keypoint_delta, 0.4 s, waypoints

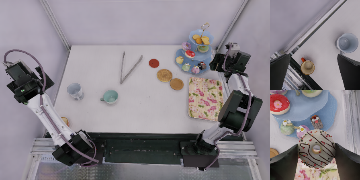R 463 762 617, -4 45 89, 100 7 0, 60. L -473 639 388, -55 63 55, 70 1 71, 86. Camera 941, -2 86 50, 100 2 0

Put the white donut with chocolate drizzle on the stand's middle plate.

R493499581463484481425474517 L500500500499501500500500500
